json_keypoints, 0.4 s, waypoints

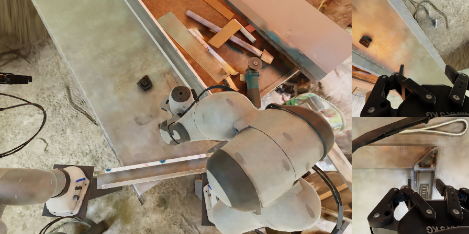R 336 -141 18, 1 0 -100, -90 -44 -1, 57. L 352 419 380, 47 -1 -88, 4 100 1, 88. Camera 72 -140 955, 28 2 -96, 5 -100 0
{"right": {"points": [335.2, -141.1, 138.3, 370.7, -123.6, 18.6, 301.2, -157.6, 18.0]}, "left": {"points": [296.0, 419.9, 486.7, 353.9, 472.9, 381.1, 350.0, 365.4, 379.8]}}

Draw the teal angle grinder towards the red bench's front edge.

{"right": {"points": [333.8, -141.9, 285.2, 369.5, -124.4, 165.4, 299.1, -158.8, 165.0]}}
